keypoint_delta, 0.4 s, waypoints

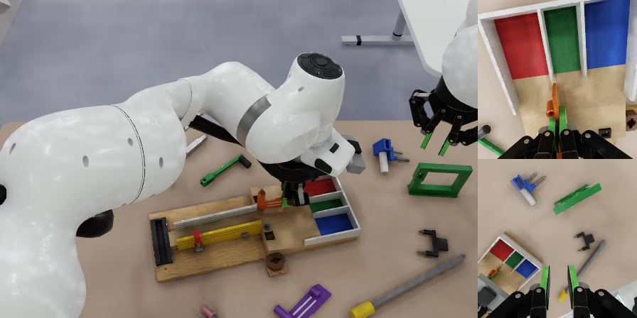R 339 609 514, 0 100 0, 85 0 -53, 27. L 97 783 512, -6 100 -2, 21 -1 -98, 5. Camera 836, 0 79 62, 100 0 0

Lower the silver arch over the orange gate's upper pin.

R500500500496500502504500498 L500491500503499489498500512
